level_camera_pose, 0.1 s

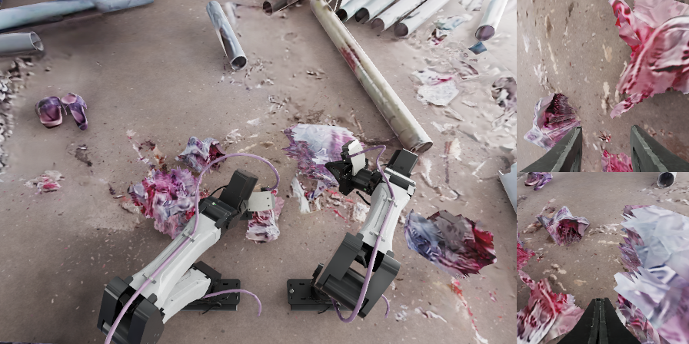R 207 642 441, -65 37 67, 74 9 67, 0. L -40 735 392, 14 77 62, 12 61 -78, 32. Camera 915, 0 84 55, 100 0 0
R552660360435537567574509567000 L490684348514577562512561422032

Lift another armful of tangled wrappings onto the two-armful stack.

R540675352436546562565490575000 L480694339511582556506555417032
